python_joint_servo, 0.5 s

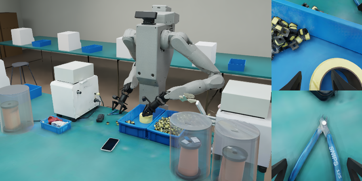R joints 46 -8 11 125 -27 -30 -38, 264 -205 22, 61 -20 -77, -32 -95 -1, 89. L joints -12 49 -33 -121 12 31 27, 334 85 85, 27 -66 -70, -92 -39 1, 46. Camera 1926 870 923, -83 -44 -34, -47 88 0
right.servo_j([0.802, -0.141, 0.196, 2.173, -0.464, -0.519, -0.663])
right.gripper.move(0.089)
left.servo_j([-0.207, 0.861, -0.571, -2.115, 0.217, 0.549, 0.471])
left.gripper.move(0.046)

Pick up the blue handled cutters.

right.servo_j([0.799, -0.146, 0.196, 2.160, -0.466, -0.509, -0.651])
right.gripper.move(0.090)
left.servo_j([-0.220, 0.928, -0.493, -2.243, 0.279, 0.650, 0.483])
